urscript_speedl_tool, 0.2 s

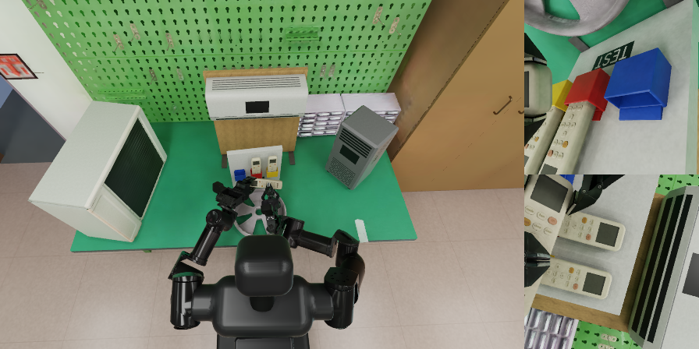R 34 1183 650, -8 -12 99, 96 -26 5, 0. L -48 1195 674, 52 49 70, 8 -84 53, 46. Camera 1394, 0 86 52, 100 0 0

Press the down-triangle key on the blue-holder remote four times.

speedl(in_tool([0.010, -0.005, -0.008, 0.08, 0.02, 0.05]), a=5) # right
rq_move(255) # right
speedl(in_tool([0.000, 0.000, 0.000, 0.00, 0.00, 0.00]), a=5) # left
rq_move(255) # left
